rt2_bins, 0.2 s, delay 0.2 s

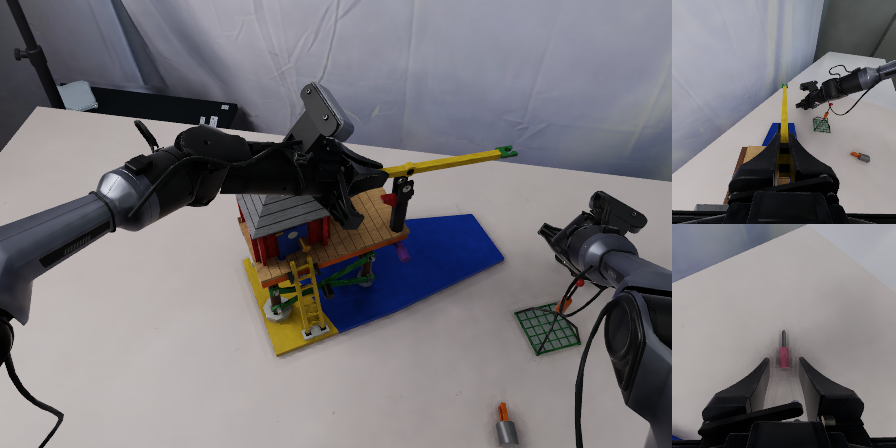R 506 -390 29, 44 -41 -80, -62 -78 5, 36. L 426 -30 265, 47 -77 -43, -85 -52 0, 9. Camera -16 -55 734, 60 10 -79, 16 -99 0

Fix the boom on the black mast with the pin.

0 129 127 125 128 128 128 161 128 128 128 128 128 128 255
